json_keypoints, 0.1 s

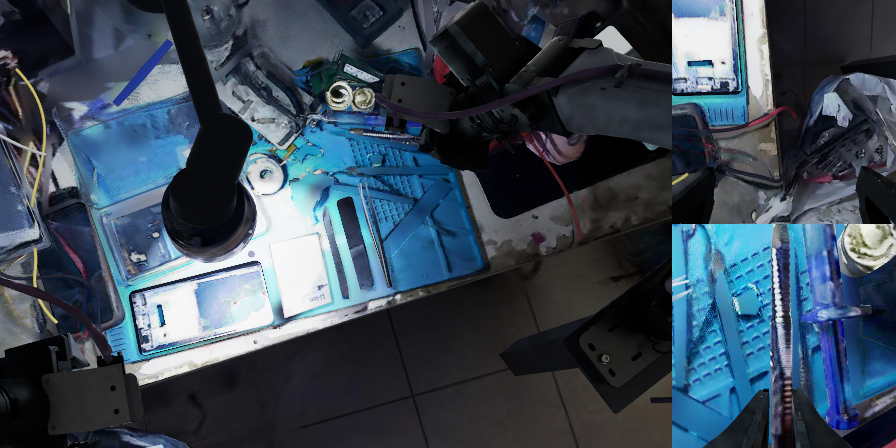R 325 -215 43, 28 28 -92, 69 -72 -1, 11. L 283 261 134, -9 -23 -97, -92 38 -1, 71. Camera 141 52 875, 19 -14 -97, -58 -82 0
{"right": {"points": [291.1, -248.7, 153.2, 313.8, -204.0, 43.1, 335.4, -226.6, 42.8]}, "left": {"points": [293.0, 287.9, 250.7, 240.8, 278.2, 133.9, 324.7, 243.2, 134.7]}}

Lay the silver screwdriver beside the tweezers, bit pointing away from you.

{"right": {"points": [292.9, -249.1, 161.9, 321.1, -205.3, 53.0, 338.6, -223.6, 53.2]}, "left": {"points": [292.9, 288.0, 250.8, 241.0, 278.2, 133.9, 324.4, 243.4, 134.8]}}
